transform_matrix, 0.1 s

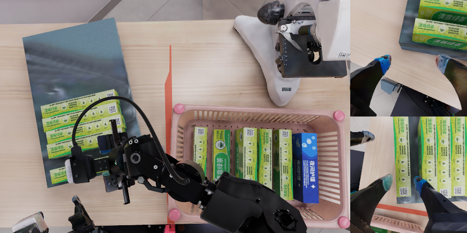R 267 138 150, -8 54 -84, 98 17 2, 41. L 169 253 125, 66 28 -70, 38 -93 -1, 80. Camera 292 -18 714, 13 -1 -99, -3 -100 0
right matrix: -0.153 0.985 -0.081 0.267 0.823 0.173 0.541 0.138 0.547 0.017 -0.837 0.150; gripper: 0.041
left matrix: 0.648 0.377 0.662 0.169 0.255 -0.926 0.278 0.253 0.718 -0.011 -0.696 0.125; gripper: 0.080

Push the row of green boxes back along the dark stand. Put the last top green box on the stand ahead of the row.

right matrix: -0.041 0.999 -0.017 0.260 0.836 0.043 0.547 0.116 0.547 0.008 -0.837 0.147
left matrix: 0.648 0.377 0.662 0.169 0.255 -0.926 0.277 0.253 0.718 -0.010 -0.696 0.125
